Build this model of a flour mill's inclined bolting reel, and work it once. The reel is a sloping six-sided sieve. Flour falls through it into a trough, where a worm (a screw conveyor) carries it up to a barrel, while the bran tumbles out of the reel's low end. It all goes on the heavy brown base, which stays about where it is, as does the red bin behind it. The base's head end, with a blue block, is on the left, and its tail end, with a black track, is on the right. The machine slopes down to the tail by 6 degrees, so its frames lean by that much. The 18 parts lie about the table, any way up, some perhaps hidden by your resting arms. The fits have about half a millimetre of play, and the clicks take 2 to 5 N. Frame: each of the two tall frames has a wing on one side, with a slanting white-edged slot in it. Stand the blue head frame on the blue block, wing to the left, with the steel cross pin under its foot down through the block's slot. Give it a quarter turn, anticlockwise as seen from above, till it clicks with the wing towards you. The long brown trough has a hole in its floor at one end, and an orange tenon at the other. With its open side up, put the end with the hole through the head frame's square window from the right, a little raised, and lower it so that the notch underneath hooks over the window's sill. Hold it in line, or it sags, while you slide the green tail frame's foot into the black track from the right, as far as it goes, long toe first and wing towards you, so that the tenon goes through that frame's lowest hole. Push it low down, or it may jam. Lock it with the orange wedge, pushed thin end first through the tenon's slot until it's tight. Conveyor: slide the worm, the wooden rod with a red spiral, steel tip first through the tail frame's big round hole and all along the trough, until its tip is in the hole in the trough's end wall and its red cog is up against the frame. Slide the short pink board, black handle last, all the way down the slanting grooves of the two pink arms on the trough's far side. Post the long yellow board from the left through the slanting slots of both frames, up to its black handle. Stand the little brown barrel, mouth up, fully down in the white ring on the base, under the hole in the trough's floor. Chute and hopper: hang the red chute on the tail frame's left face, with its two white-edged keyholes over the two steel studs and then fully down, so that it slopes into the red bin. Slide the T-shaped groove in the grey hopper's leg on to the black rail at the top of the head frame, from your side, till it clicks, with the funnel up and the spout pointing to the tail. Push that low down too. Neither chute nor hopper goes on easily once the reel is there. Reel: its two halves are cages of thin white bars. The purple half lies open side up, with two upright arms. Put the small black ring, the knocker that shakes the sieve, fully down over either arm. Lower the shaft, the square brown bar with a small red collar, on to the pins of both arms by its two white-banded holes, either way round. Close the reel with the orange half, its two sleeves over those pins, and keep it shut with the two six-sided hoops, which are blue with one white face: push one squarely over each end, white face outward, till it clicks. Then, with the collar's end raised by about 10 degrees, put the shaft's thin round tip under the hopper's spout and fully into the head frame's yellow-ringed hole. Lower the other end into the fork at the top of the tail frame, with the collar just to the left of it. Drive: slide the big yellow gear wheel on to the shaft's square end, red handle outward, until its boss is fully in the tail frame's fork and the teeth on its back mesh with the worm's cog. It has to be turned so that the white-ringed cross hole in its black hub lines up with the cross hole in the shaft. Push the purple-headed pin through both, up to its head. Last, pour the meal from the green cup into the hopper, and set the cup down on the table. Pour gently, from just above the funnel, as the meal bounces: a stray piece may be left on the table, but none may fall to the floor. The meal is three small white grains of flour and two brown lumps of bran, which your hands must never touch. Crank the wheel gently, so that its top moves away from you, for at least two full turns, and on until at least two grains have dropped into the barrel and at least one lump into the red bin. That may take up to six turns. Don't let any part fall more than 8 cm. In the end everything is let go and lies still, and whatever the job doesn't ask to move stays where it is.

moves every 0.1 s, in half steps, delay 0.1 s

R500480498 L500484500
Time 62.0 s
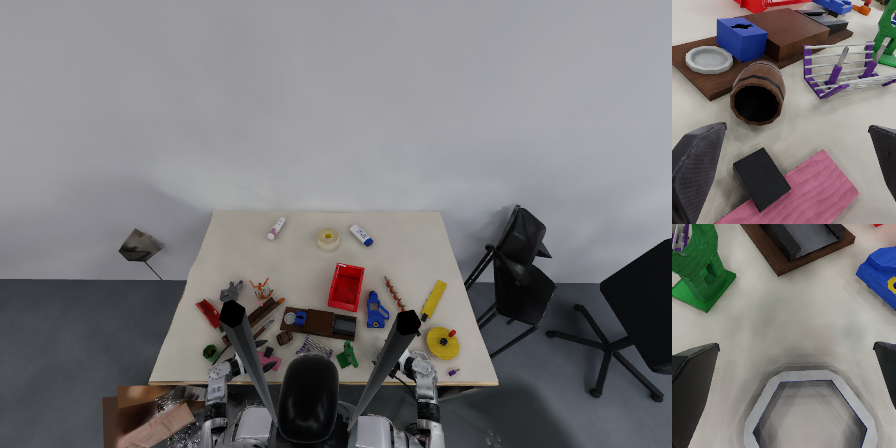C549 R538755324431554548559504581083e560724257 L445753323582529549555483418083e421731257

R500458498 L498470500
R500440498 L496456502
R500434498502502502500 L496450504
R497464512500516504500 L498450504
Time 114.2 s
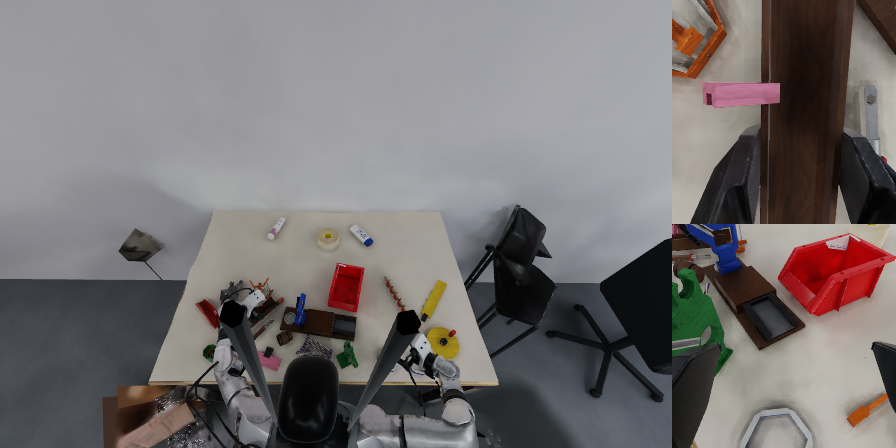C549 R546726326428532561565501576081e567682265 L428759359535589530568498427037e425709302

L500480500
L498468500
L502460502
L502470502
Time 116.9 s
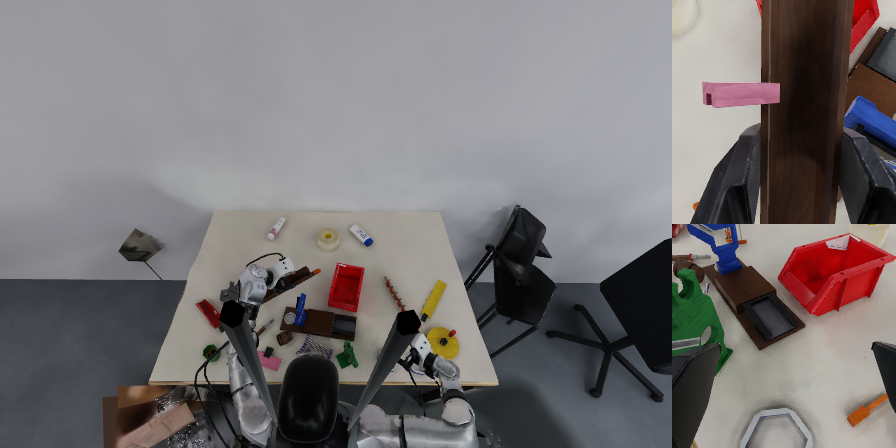C549 R546726326428532561565501576081e567682265 L467711369556577531538509408037e437690311

L566464491510524507490
L544476494508516506490
L548484492508516508490
L554488489510518507490
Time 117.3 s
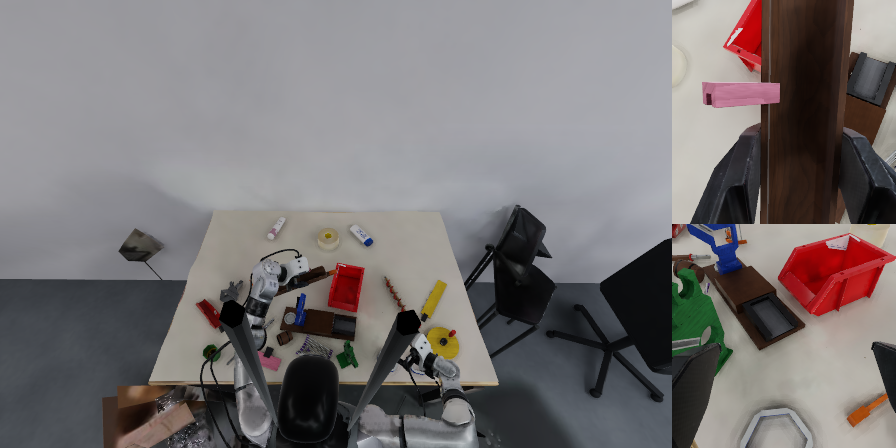C549 R546726326428532561565501576081e567682265 L476707367558576527526514405037e443687313

L569482486512524507490e526480503
L573486482512526507490e528482503
L577494476510528505490
L579502476510528505490
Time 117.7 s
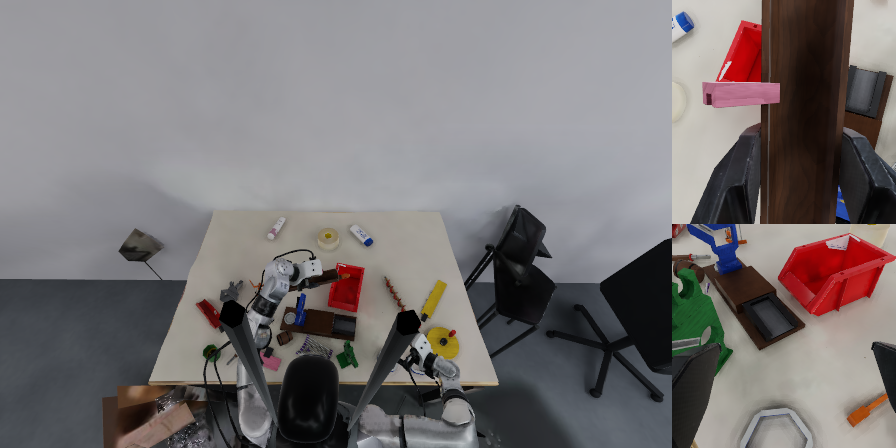C549 R546726326428532561565501576081e567682265 L489704364559577523511521403037e447685313

L577496472510528505490
L576494468510526503490
L576496466510526503490
L551498477508518504490
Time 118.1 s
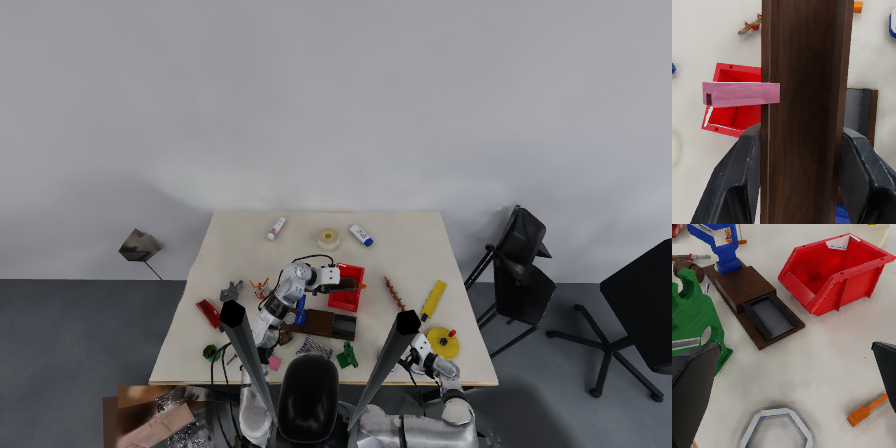C549 R546726326428532561565501576081e567682265 L503704358561578517494526404037e453685314

L551498475506516504490
L554498469504516504490
L570500458504520504490
L545500474502512502490
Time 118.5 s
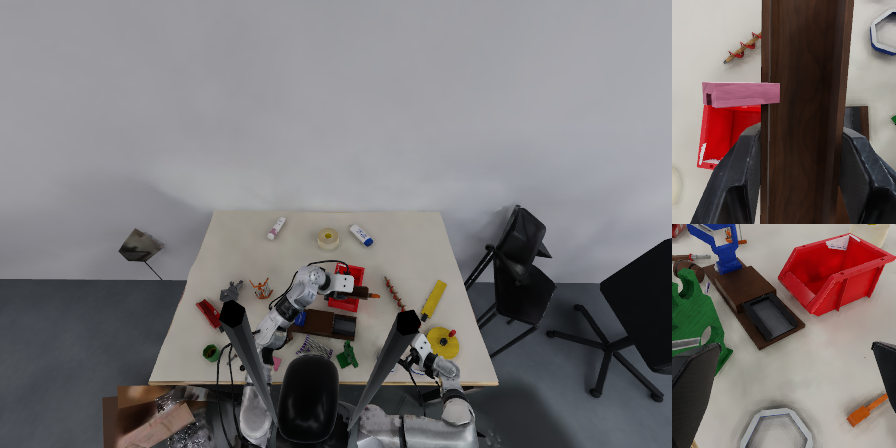C549 R546726326428532561565501576081e567682265 L513704353561578512482528406037e458684313

L541514472496506506490
L542526466493500510490
L548532459489500511490
L525550477487494511490
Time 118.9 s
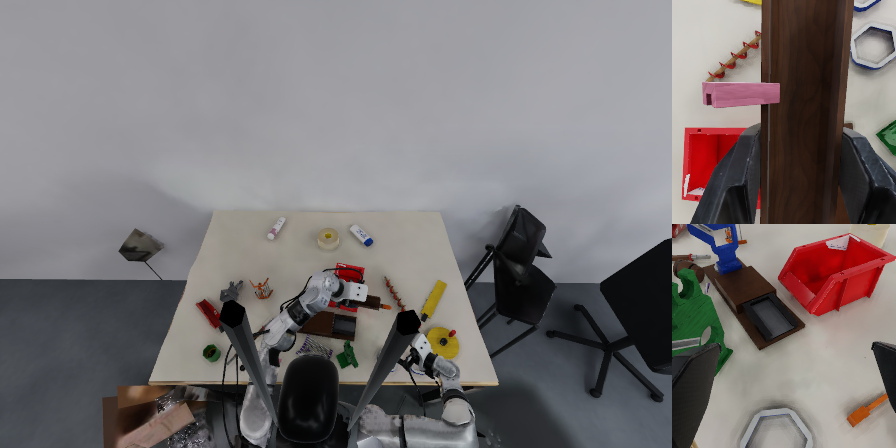C549 R546726326428532561565501576081e567682265 L521708346558582506478523405037e464685313

L508568492485492513490
L494582502483488515490e514524501
L494558504489492511490
L488558505488492509490
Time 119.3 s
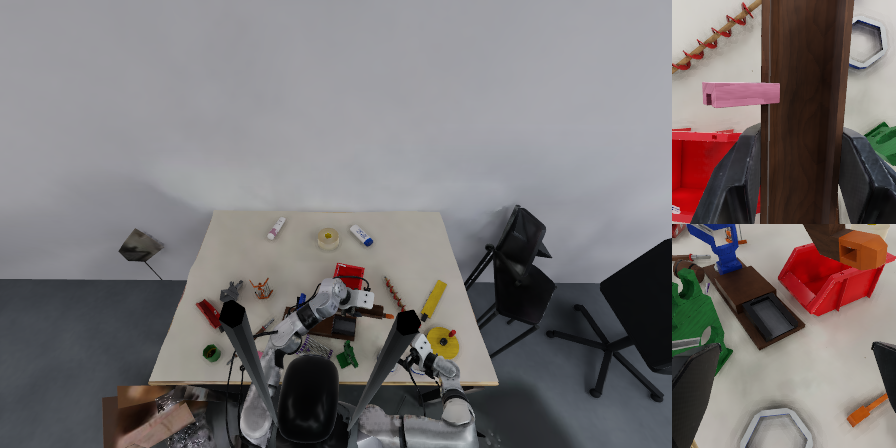C549 R546726326428532561565501576081e567682265 L521719345552586501481513403037e467689313

L486570503488492509490
L482582503487492511490
L488556503490494509490
L484546507494494508490
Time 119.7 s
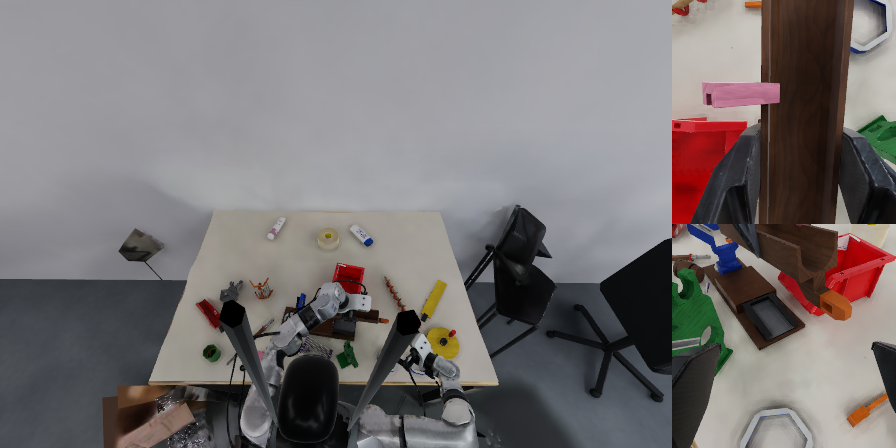C549 R546726326428532561565501576081e567682265 L519730345548588496484504401037e467693313

L480544507494496508490
L478546507494496508490
L480540507496496506490
L486530505498498506490
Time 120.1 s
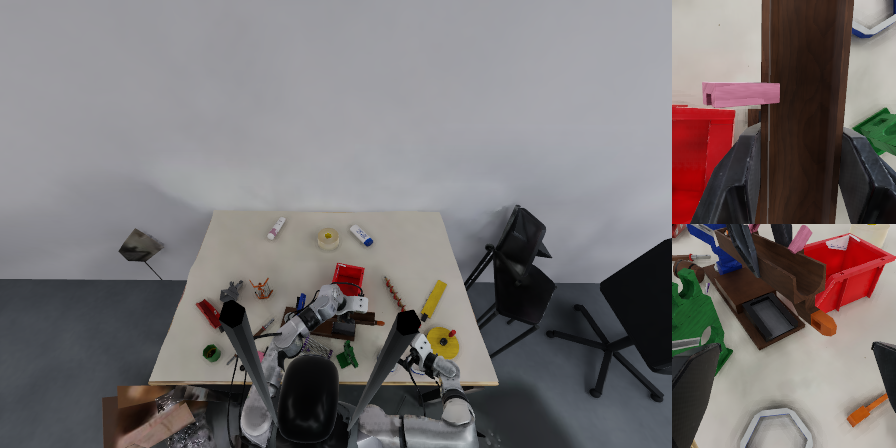C549 R546726326428532561565501576081e567682265 L516737345545589493487499401037e467696313

L484518507
L483510513
L481508513
L481508513
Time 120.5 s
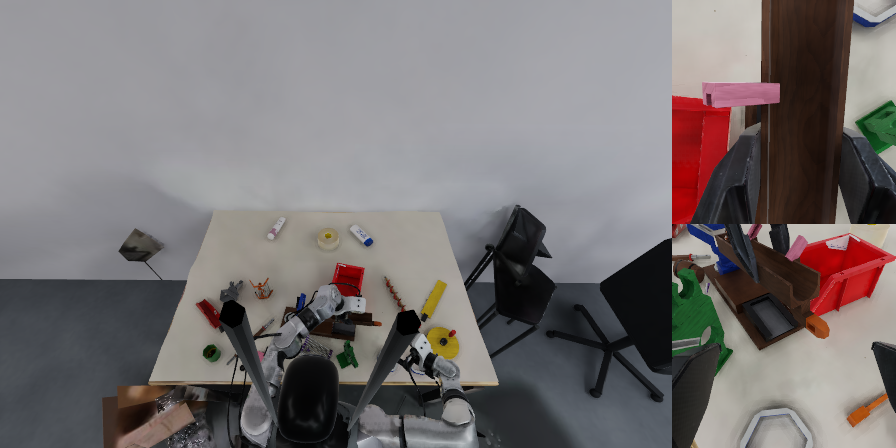C549 R546726326428532561565501576081e567682265 L515738346545589493487499401037e466697313

L479508513
L479508513
L485506511
L490506507
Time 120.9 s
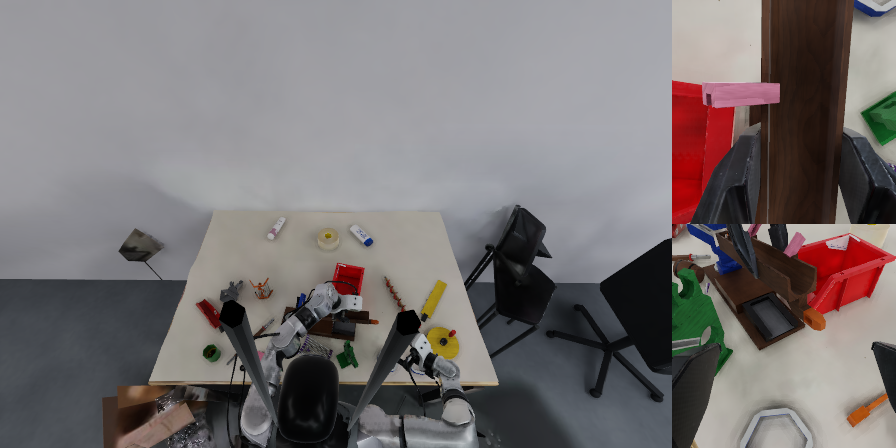C549 R546726326428532561565501576081e567682265 L512738348545589493487499401037e465697313

L494506504
L496506502
L496506502
L496506502
L496504502
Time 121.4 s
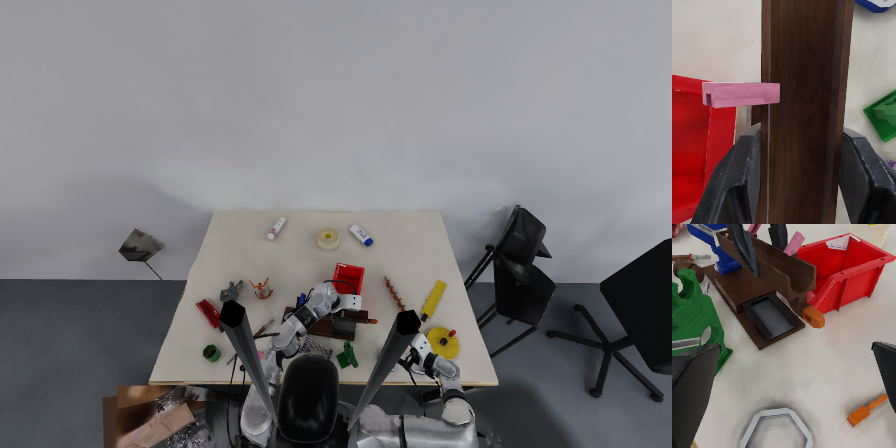C549 R546726326428532561565501576081e567682265 L512739348544589494487499401037e465697313

L498504500
hold
hold
hold
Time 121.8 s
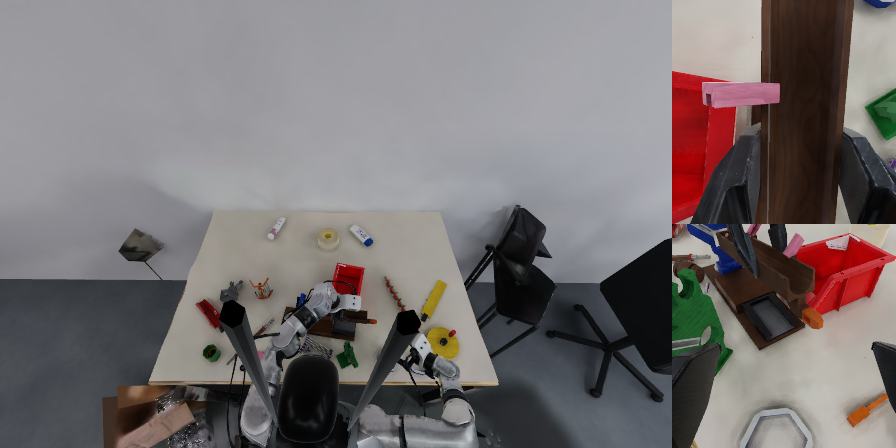C549 R546726326428532561565501576081e567682265 L511739348544590494487499401037e465697313

hold
L496502500
L492504500
L490504501498498502490
L490504501
L490502501
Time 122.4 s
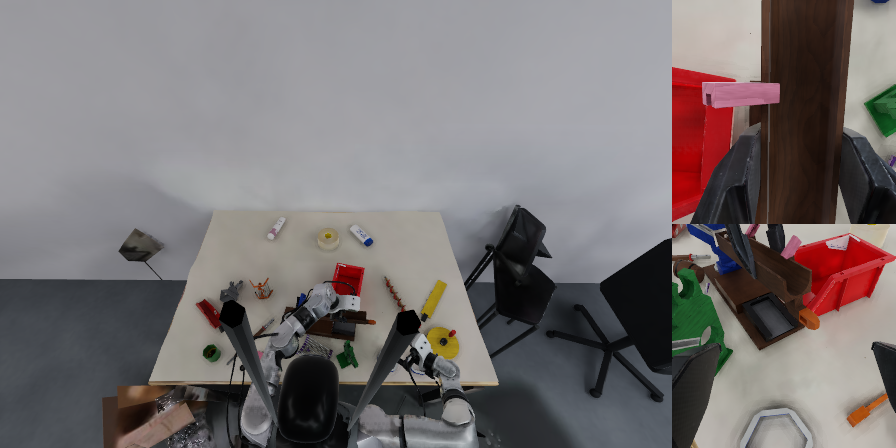C549 R546726326428532561565501576081e567682265 L510740348543590493488499401037e464698314

L492502500
L492500502
L494500502
L492500502
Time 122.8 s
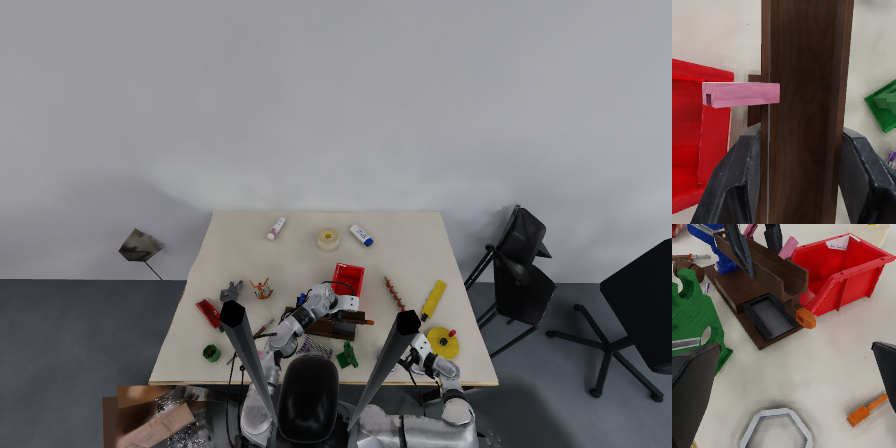C549 R546726326428532561565501576081e567682265 L509740348543590493488498401037e463698314

L492500502
L492500502
L490500503
L488500503
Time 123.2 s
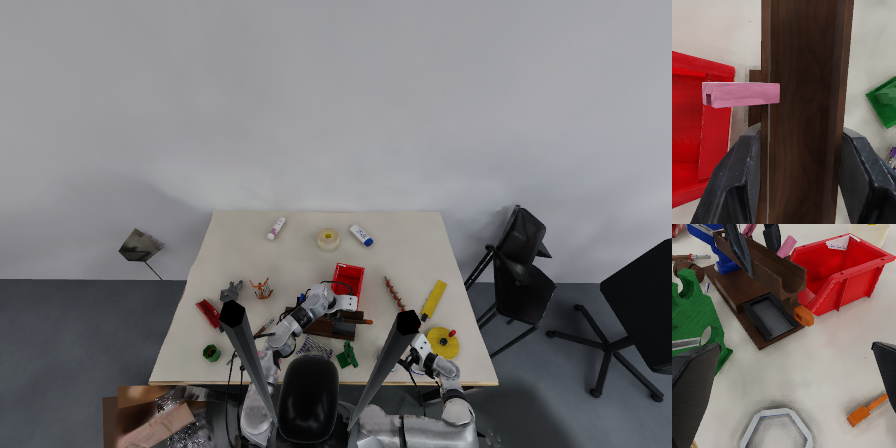C549 R546726326428532561565501576081e567682265 L507741348542590493488498401037e462698314

L488500503
L490500501
L490500501
L494498500
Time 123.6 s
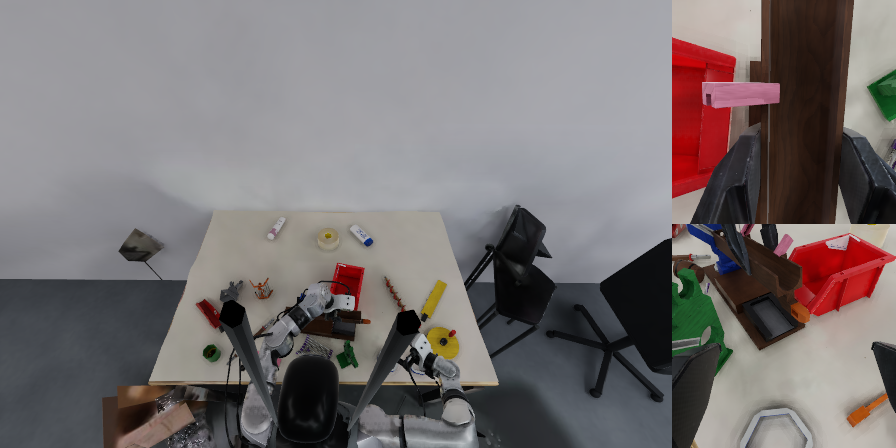C549 R546726326428532561565501576081e567682265 L505741349542590494488499401037e460698314

hold
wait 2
L496502500500500504490
L490506501500500508490
L488508503501500510490
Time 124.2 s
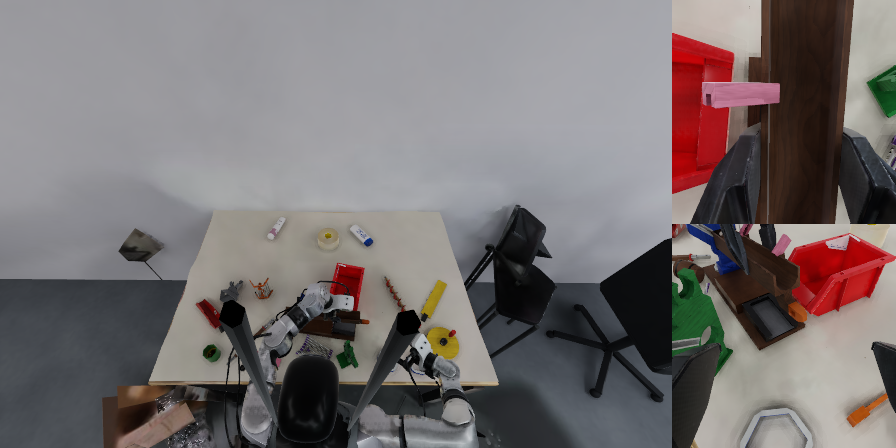C549 R546726326428532561565501576081e567682265 L505742348541591493488498401037e459699314

L488508503503500510490
L486508503503500510490
L488506503502500508490
L486508505503498510490
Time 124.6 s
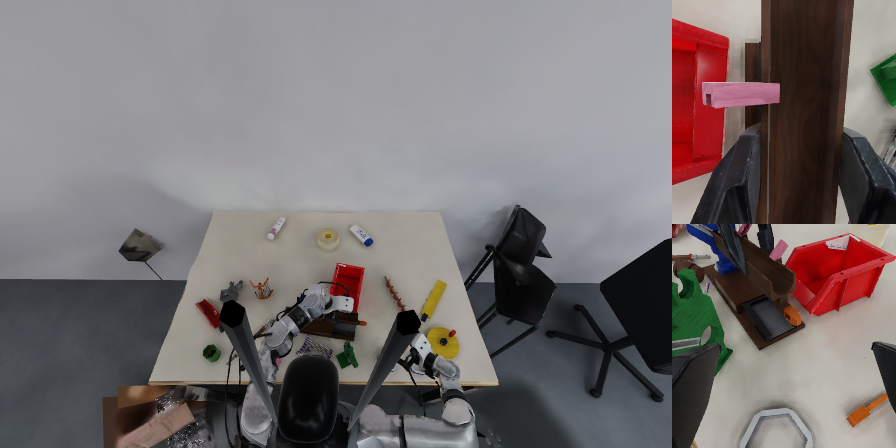C549 R546726326428532561565501576081e567682265 L503743349536593494487498401037e460699314

L486508505503498510490
L486508505501498510490
L486508503501500510490
L484508503501500510490
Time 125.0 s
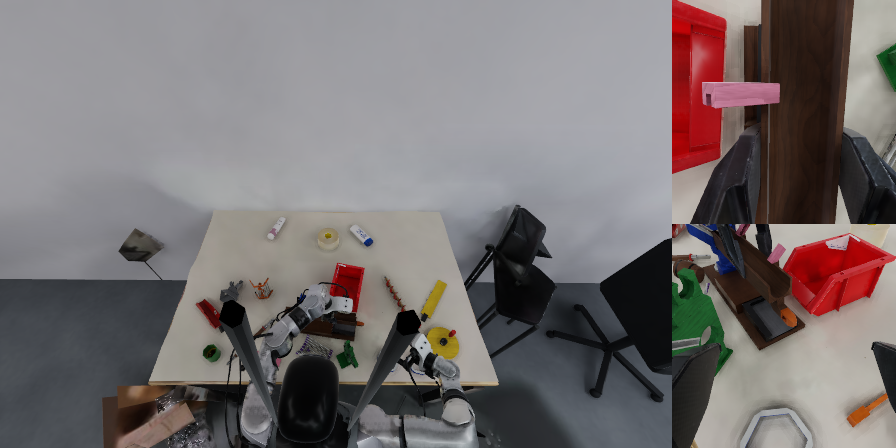C549 R546726326428532561565501576081e567682265 L501745349531595494487498401037e460699314

L484508503503500510490
L484508505503500510490
L484508505503500510490
L486508505503500510490
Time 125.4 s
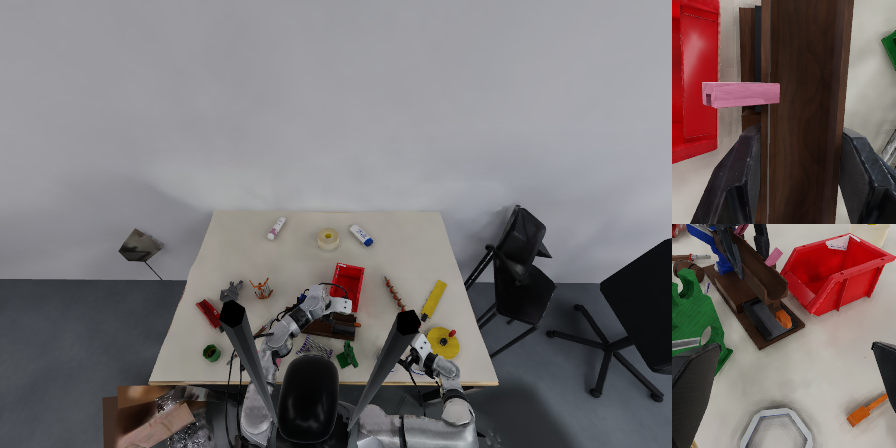C549 R546726326428532561565501576081e567682265 L498747349526596495487498401037e460699314

L492504502502500506490
L496502502
hold
hold
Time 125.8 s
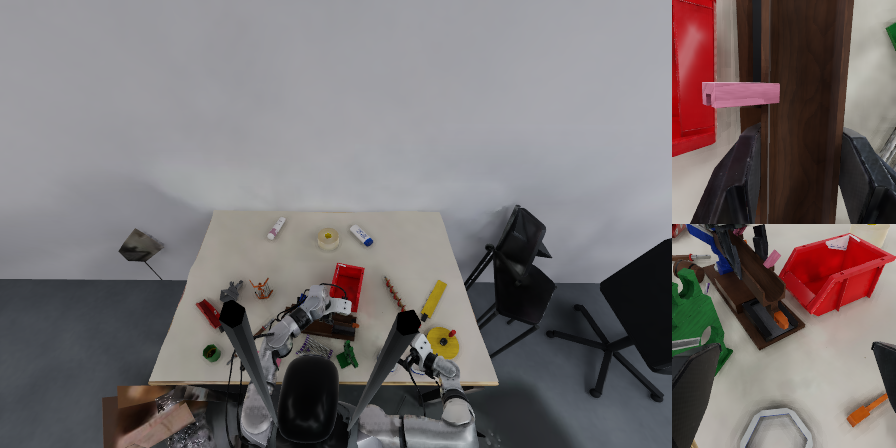C549 R546726326428532561565501576081e567682265 L497747349524597495487498401037e460699314

hold
L496500502
hold
hold
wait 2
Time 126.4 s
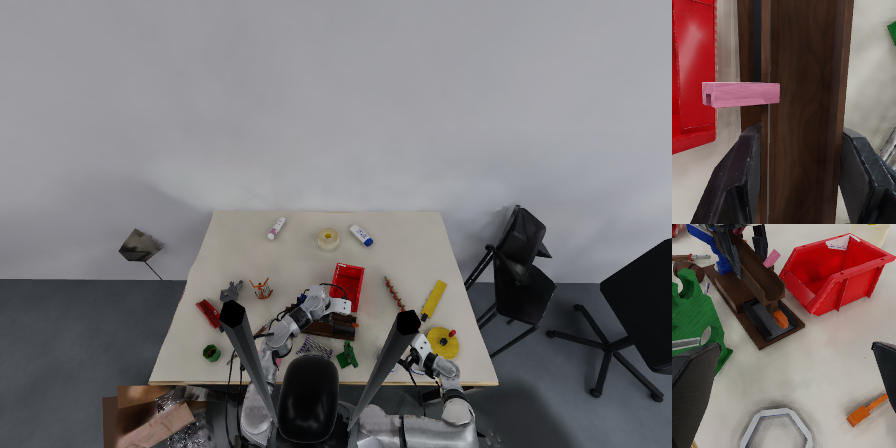C549 R546726326428532561565501576081e567682265 L497747349523597496487499401037e460699314

L496500502
L492500504
L492500504
L492500502500498502490
L492500502
L492500500
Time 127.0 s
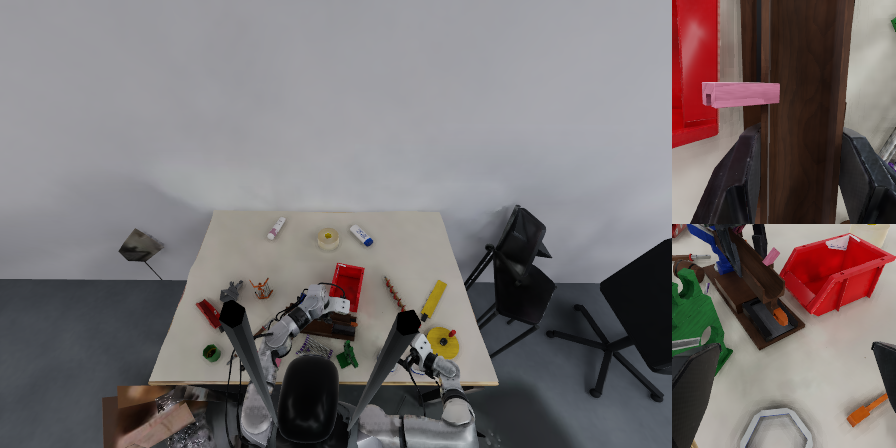C549 R546726326428532561565501576081e567682265 L496747350523597496488499401037e460699314

L494500500
L494500500
L492500500
L490498503
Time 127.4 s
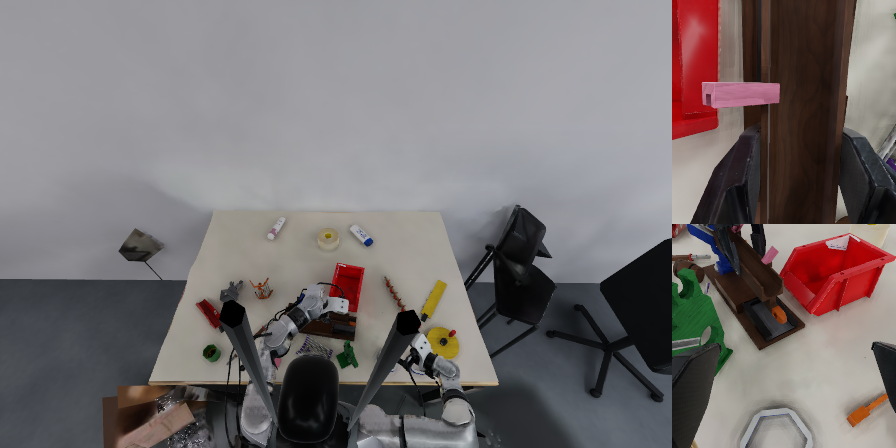C549 R546726326428532561565501576081e567682265 L494747350522597496489499401037e458699314

L488498501
L488498501
L488498501
L492500500
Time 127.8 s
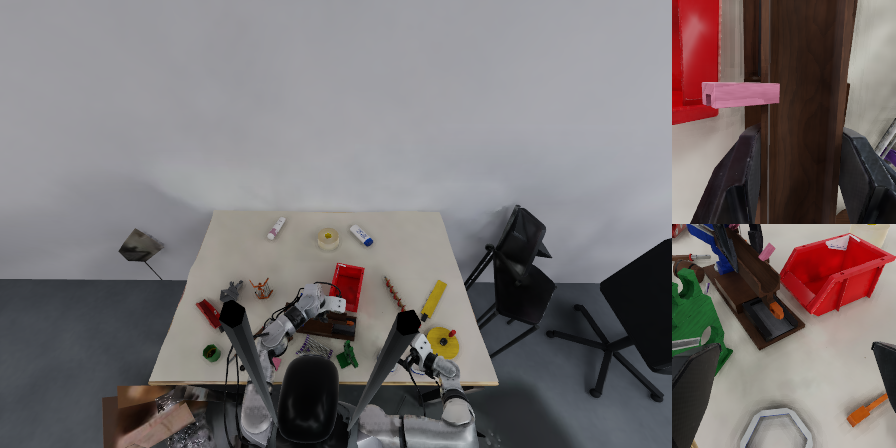C549 R546726326428532561565501576081e567682265 L492747351522597496489499401037e457699315

hold
Le496490500
Le498490500
L504498498
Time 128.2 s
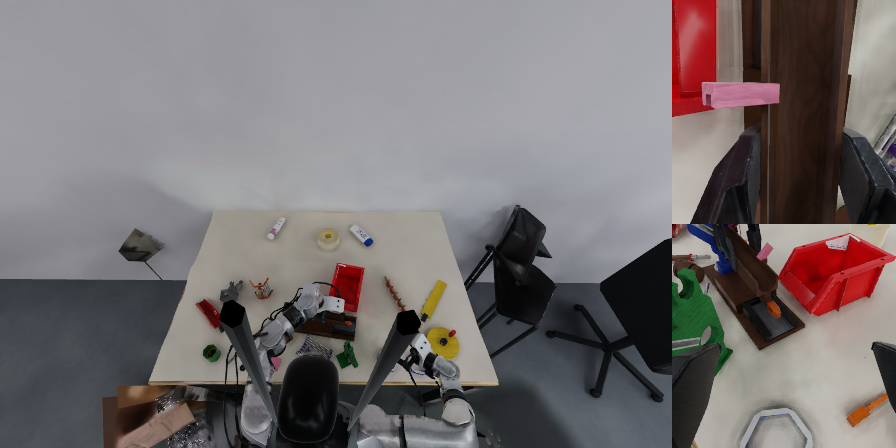C549 R546726326428532561565501576081e567682265 L491747351521598496488499401037e456698315

L504496498
L504496500
L504496500
L504498500
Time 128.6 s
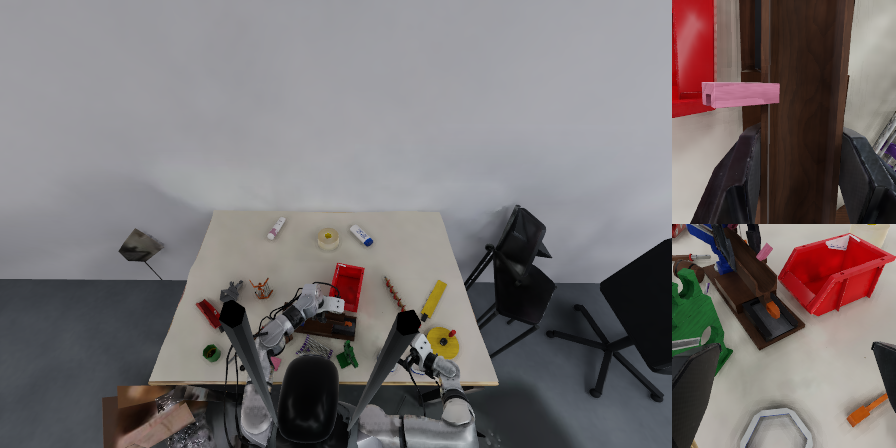C549 R546726326428532561565501576081e567682265 L491747350522598496488498401037e456698315

L504498500
hold
hold
hold
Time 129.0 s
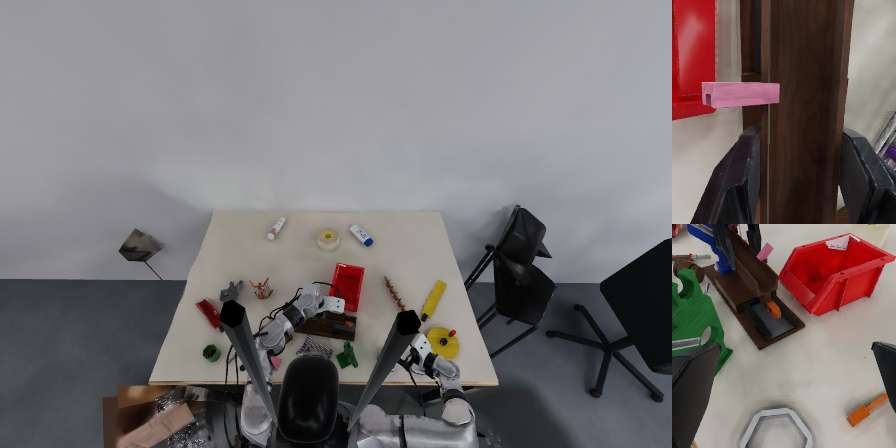C549 R546726326428532561565501576081e567682265 L491747351522597496488499401037e456697315

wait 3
L498502500502502498490
hold
L496502500
L500506498
L498508498
L498510498
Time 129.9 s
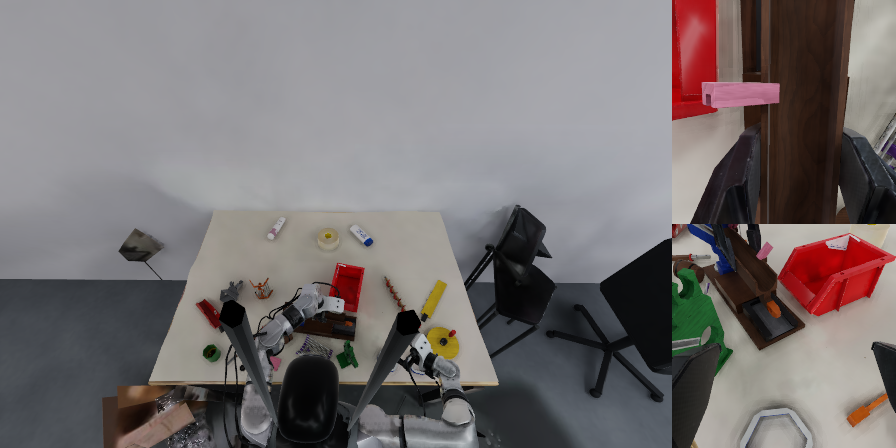C549 R546726326428532561565501576081e567682265 L491747351523597496487499401037e455698315

L498512498
L498510500
L498508500
L500504500
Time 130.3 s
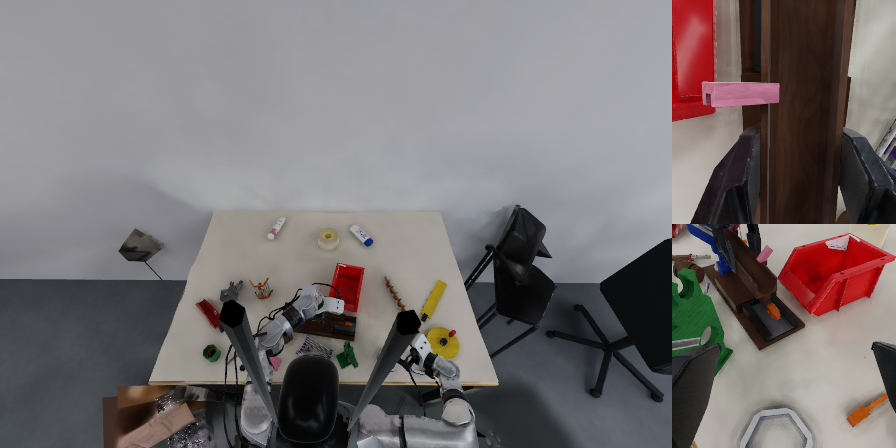C549 R546726326428532561565501576081e567682265 L491748350523597497487500401037e455698315

L500504498
L500504498
hold
hold
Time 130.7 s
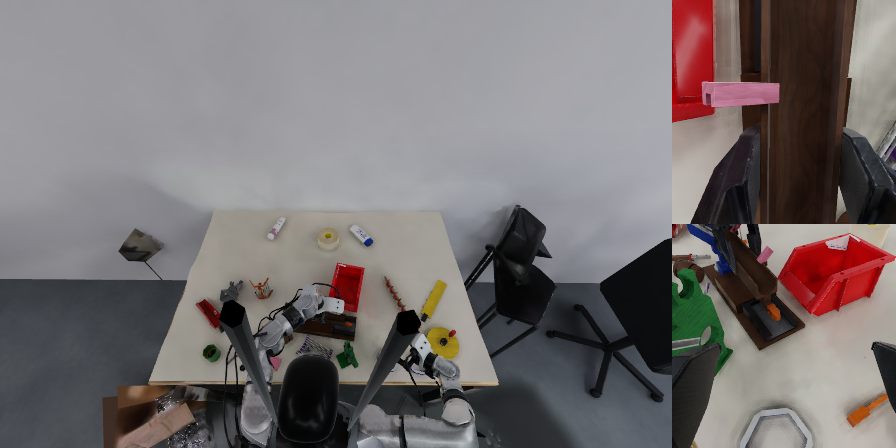C549 R546726326428532561565501576081e567682265 L491748350523597496487499401037e455698315

hold
hold
hold
R475510511498488502460
R449520523496476504460
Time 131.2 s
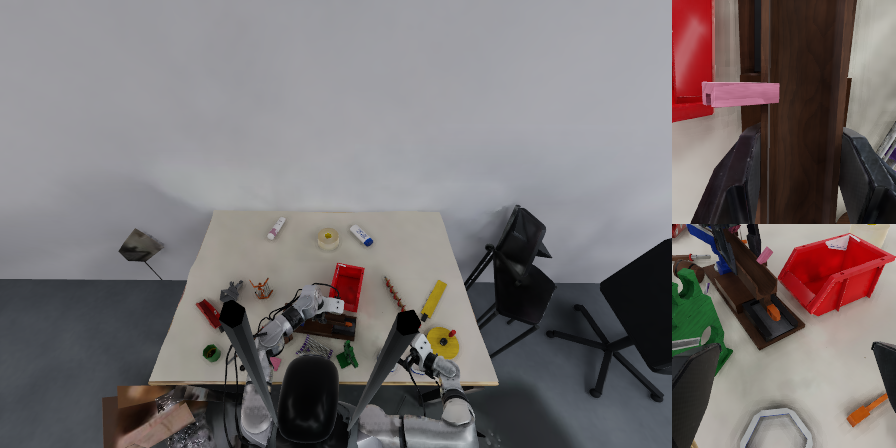C549 R545726326427532560564501577068e567683267 L491748350523597496487499401037e455698315

R445522525494474504468
R461532512494472494487
R472544501491470484500
R494554492489472475500
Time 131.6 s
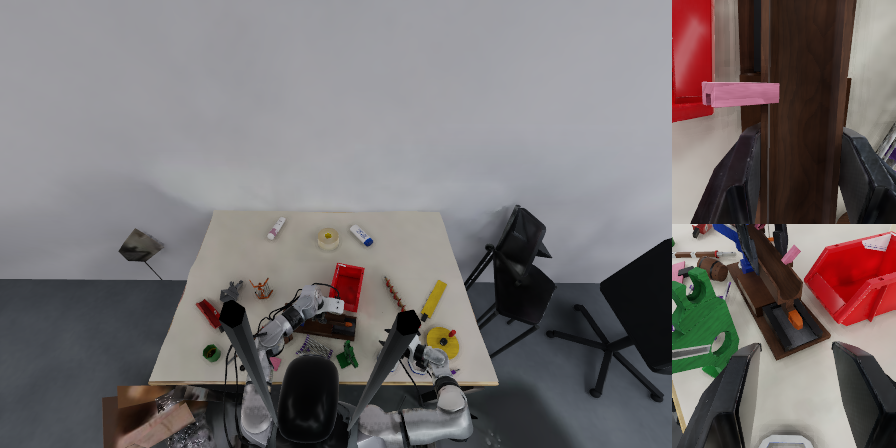C549 R536732329418535545550505587037e567687273 L491748350523597496487499401037e455698315

R517558485486476469500
R537556482496486464500
R543554482506492464500
R533530484523498473500
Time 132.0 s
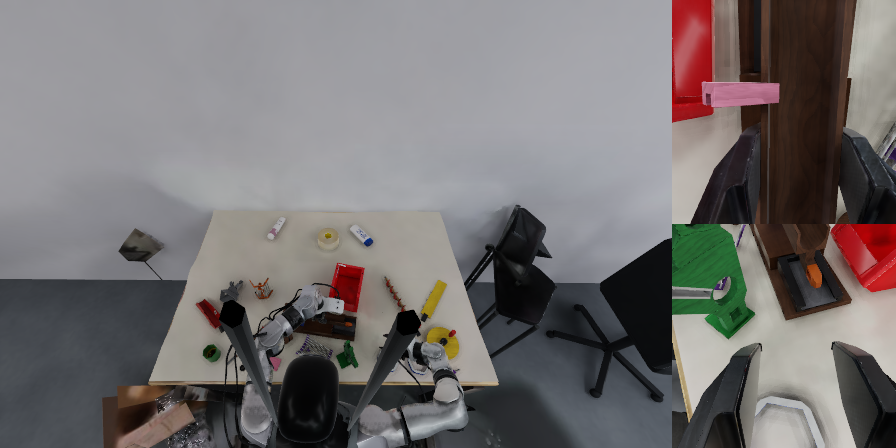C549 R541741326422552536541499591037e567689276 L491748350523597496487499401037e455698315

R519506489533500482500
R487506483534508498500
R461520472529514511500
R446538461513520517500
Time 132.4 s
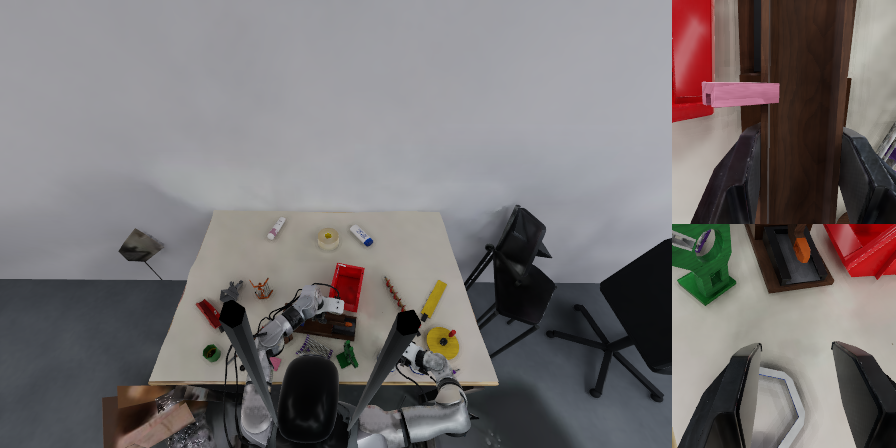C549 R541744324427548549545480587037e567690274 L491748350523597496487499401037e455698315

R442544459503522520500
R450540465497518518500
R450542463493522518500
R448542463493528516500
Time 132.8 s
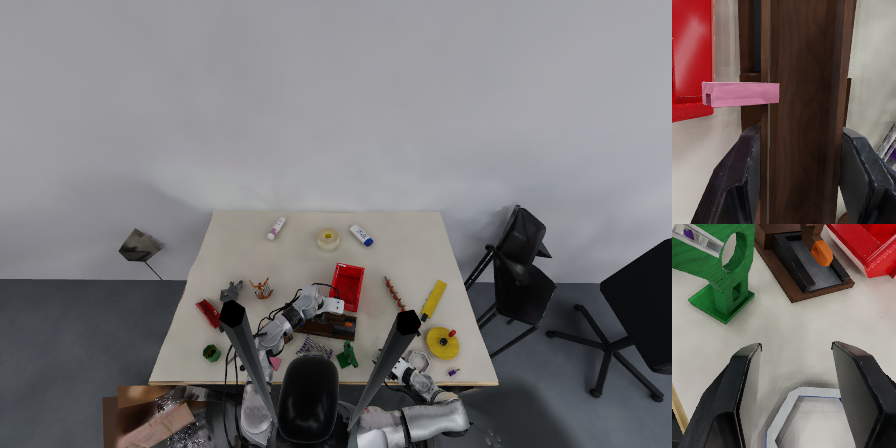C549 R534751319431540561560484579037e568695274 L491748350523597496487499401037e455698315

R456532466493520514500
R458526468493520512500
R461522472493522510500
R454522468493520510500
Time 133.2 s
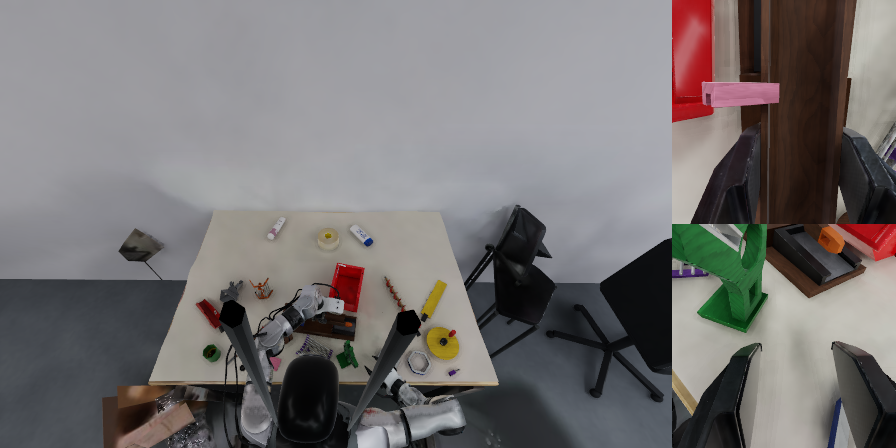C549 R527757314438537569572491569037e568700274 L491748350523597496487499401037e455698315

R461512476494520508500e499528488
R465508480496520508500e499526488
R465502486498518508500
R467498490500514508500
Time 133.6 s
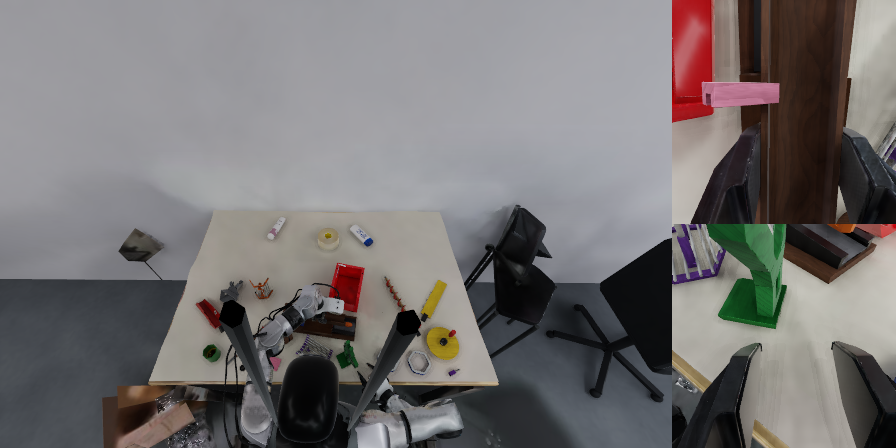C549 R522759312447536577581495558037e567704273 L491748350523597496487499401037e455698315

R473498487498514506500
R475496487498514506500
R473494487498516506500
R473494485496516506500
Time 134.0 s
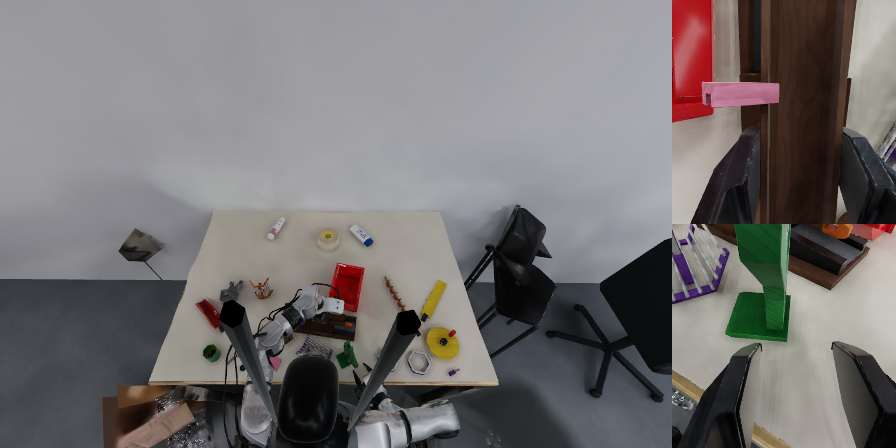C549 R519759312455535583587496549037e567708273 L491748350523597496487499401037e455698315

R477496487496510506500
R483496487498504504500
R487498489
R487498489
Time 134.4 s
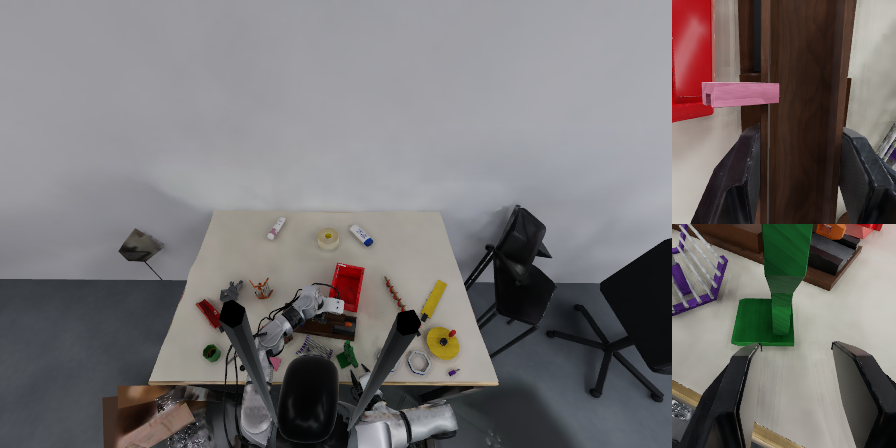C549 R518758311460535585590497543037e566710273 L491748350523597496487499401037e455698315

R487498489498496504500
R489498489496496504500
R491498488
R493500490
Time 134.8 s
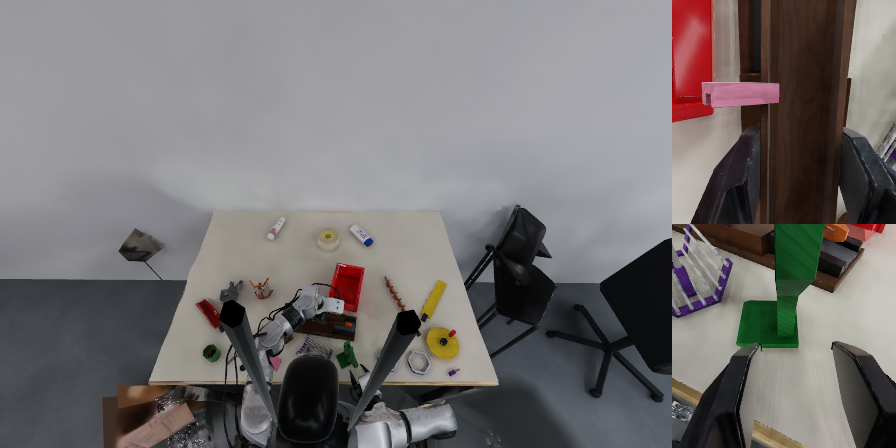C549 R517758311459534584590499544037e566710273 L491748350523597496487499401037e455698315

R498502496
hold
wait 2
R495506514500500502500
R488512531
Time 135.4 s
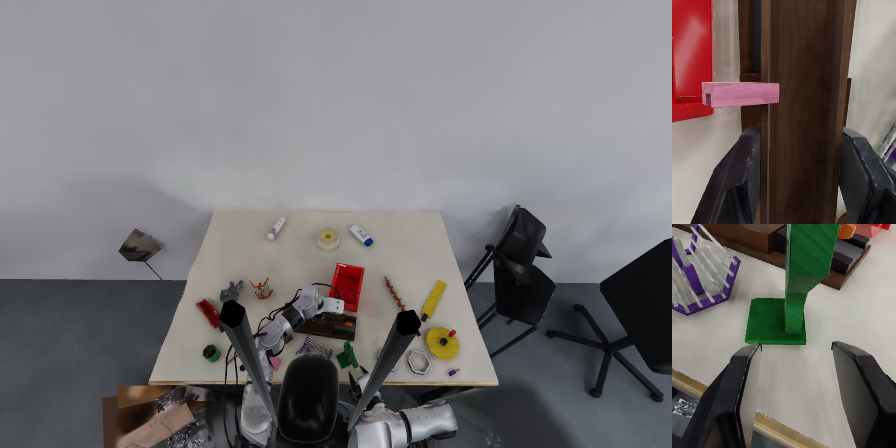C549 R516758310458535584589500545037e566710273 L491748350523597496487499401037e455698315

R486516539
R488514541
R492510532
R494508530
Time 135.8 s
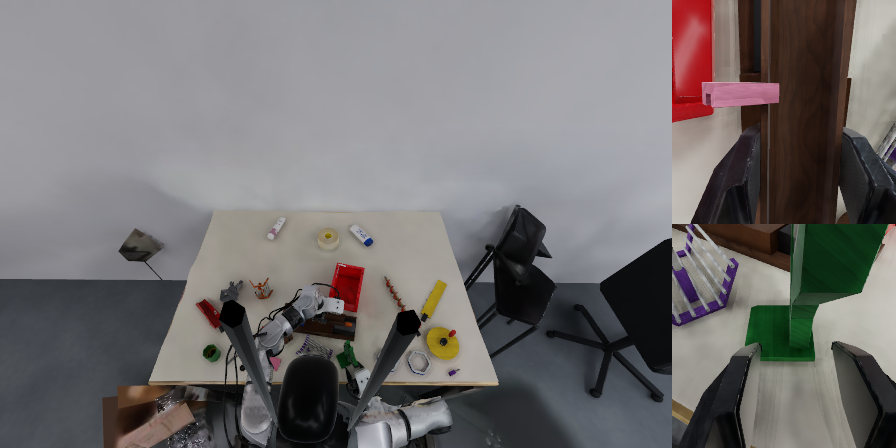C549 R513761315457535583589500545037e564713276 L491748350523597496487499401037e455698315

R497504520
R499500514
R501496510502502502464
R499496510502502502464
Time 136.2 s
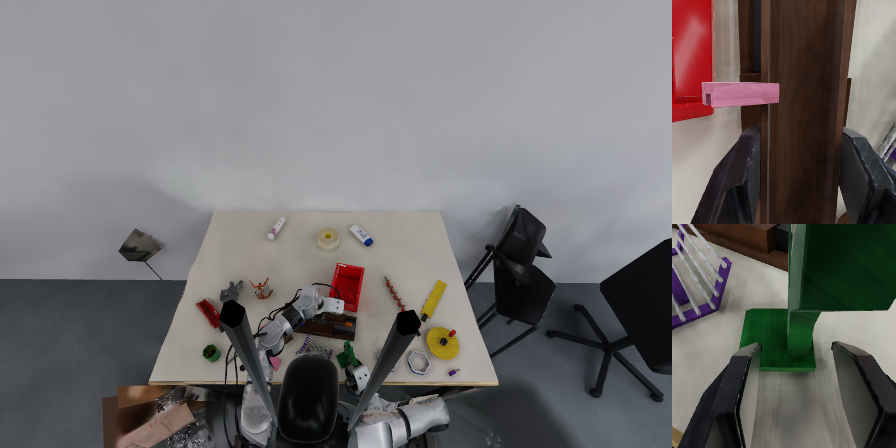C549 R513762317458536583589500545023e563714277 L491748350523597496487499401037e455698315

R499494510502502502477
R500494508502502502491
R500496506
R500498504
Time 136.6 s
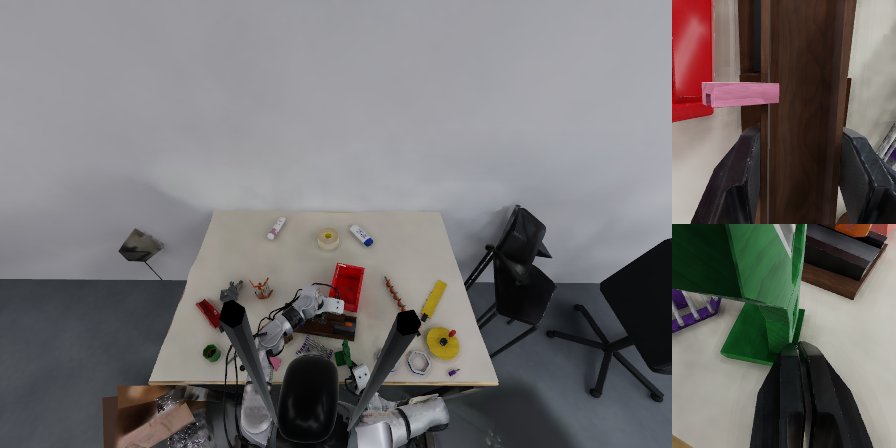C549 R513762318458535584590501544000e563714277 L491748350523597496487499401037e455698315

hold
R500488502
R500478502
R498466498
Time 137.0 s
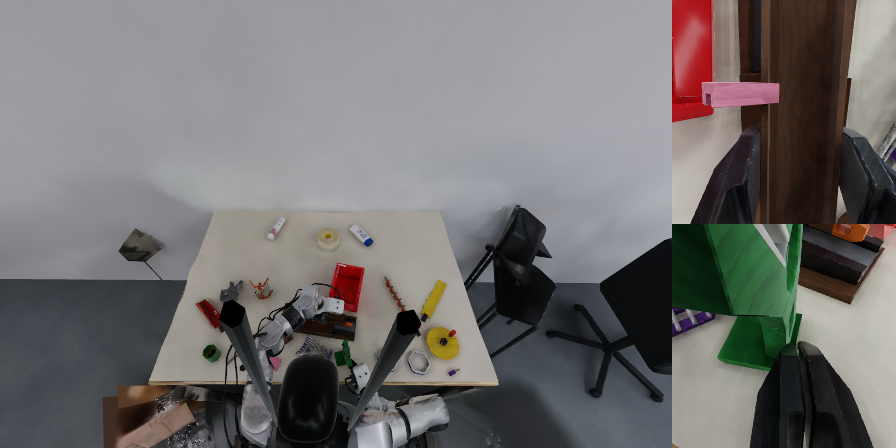C549 R513760318458534584590501544000e564713277 L491748350523597496487499401037e455698315

R500464496
R500476496
R498492494
R498500496
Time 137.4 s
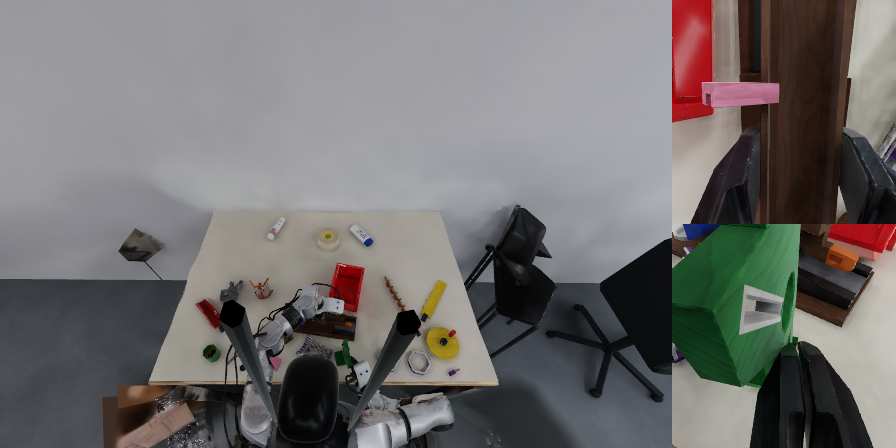C549 R513755319458534584590501544000e565709277 L491748350523597496487499401037e455698315

R500502496
R500502496
R500502496
hold
